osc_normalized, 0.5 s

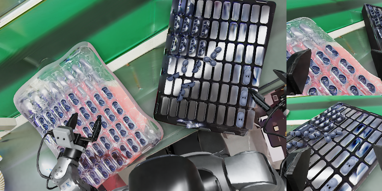R 172 -288 189, 88 32 -35, 31 -95 -11, 80. L 240 228 187, 80 -46 -39, -42 -89 18, 80. Camera 137 -50 864, 16 13 -98, -31 -94 -18

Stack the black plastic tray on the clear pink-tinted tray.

[0.011, -0.013, -0.029, 0.003, 0.041, -0.028, -1.00, 0.121, -0.113, -0.012, -0.024, 0.060, -0.053, -1.00]
